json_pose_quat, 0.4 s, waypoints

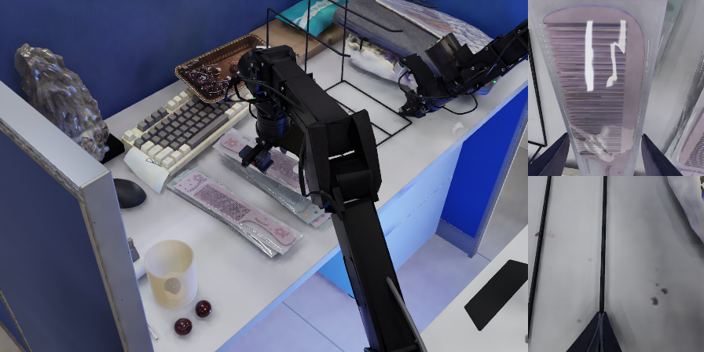R 421 -260 12, 62 9 -78, -6 -98 -16, 4. L 467 98 68, 12 -14 -98, -14 98 -16, 61. Camera -135 694 843, 52 -49 -70, -69 -73 0
{"right": {"position": [0.421, -0.260, 0.012], "rotation": [0.068, -0.942, 0.056, -0.323], "gripper": 0.004}, "left": {"position": [0.467, 0.098, 0.068], "rotation": [0.055, -0.073, 0.993, -0.074], "gripper": 0.061}}

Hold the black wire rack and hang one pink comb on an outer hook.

{"right": {"position": [0.420, -0.258, 0.012], "rotation": [0.071, -0.943, 0.053, -0.322], "gripper": 0.000}, "left": {"position": [0.448, 0.091, 0.109], "rotation": [0.049, -0.255, 0.937, -0.233], "gripper": 0.047}}
